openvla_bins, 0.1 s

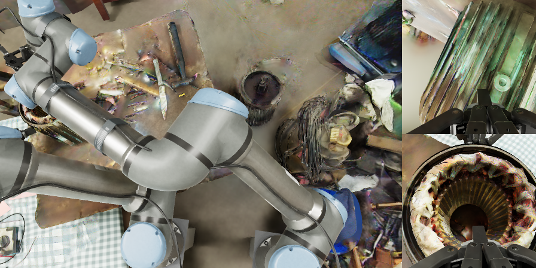R -467 -128 893, -28 56 78, -71 -67 22, 0. L -561 -11 936, 80 -45 40, -59 -47 65, 0. Camera 975, -8 -31 -95

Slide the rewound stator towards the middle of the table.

126 129 127 128 128 128 0 129 127 128 128 128 128 0
